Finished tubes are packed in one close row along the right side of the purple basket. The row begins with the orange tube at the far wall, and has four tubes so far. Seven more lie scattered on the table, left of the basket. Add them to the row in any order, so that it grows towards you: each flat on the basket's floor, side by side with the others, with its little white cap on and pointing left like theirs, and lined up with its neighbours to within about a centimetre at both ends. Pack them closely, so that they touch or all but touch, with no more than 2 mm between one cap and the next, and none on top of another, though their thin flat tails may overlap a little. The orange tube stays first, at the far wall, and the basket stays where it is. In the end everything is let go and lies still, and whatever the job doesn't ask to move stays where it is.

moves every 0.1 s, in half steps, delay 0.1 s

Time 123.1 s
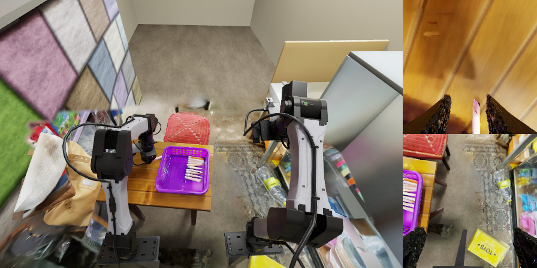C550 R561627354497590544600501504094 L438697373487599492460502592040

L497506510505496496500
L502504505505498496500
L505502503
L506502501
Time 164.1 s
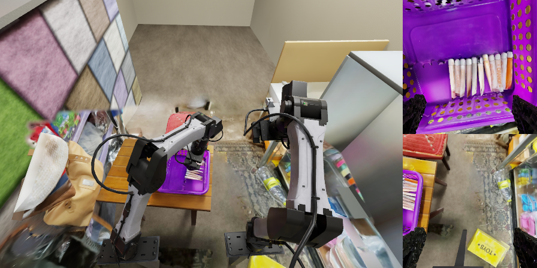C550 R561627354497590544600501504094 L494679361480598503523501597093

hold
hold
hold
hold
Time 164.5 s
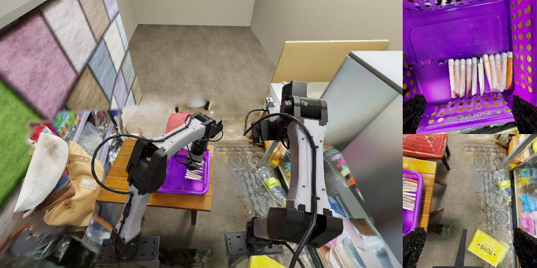C550 R561627354497590544600501504094 L494679361480598503523501597093

done
